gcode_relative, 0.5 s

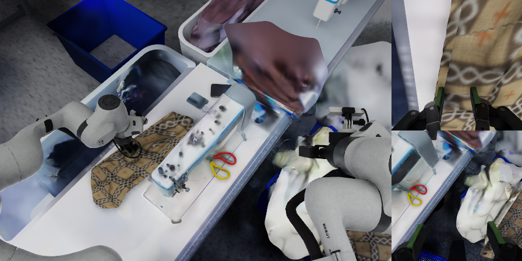R 351 -343 409, 51 1 -86, -3 -100 -2, 86. L 544 284 45, -1 4 -100, -57 -82 -2, 38. Camera -1 13 1161, 49 -1 -87, -3 -100 0

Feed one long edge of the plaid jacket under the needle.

T2 G91 G1 X-0.2 Y-0.7 Z-0.1 A-0.1 B-0.1 C0.0 S38.2
